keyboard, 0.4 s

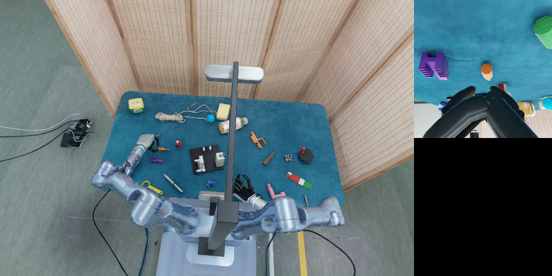R 198 1157 407, 15 -26 95, -53 79 30, 22, tips -29 100 108, -51 117 133, -52 87 95, -55 85 65, -70 83 53. L -267 1252 605, 69 72 -7, 12 -2 99, 21, tips 20 101 113, 44 114 136, 38 76 82, 48 74 63, 62 70 51. Camera 1297, 2 88 47, 100 -2 0

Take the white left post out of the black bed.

R> z5 L> d10 r5 s5 i1 e3 j2 z11 thumb 1 0 1 index 0 2 1
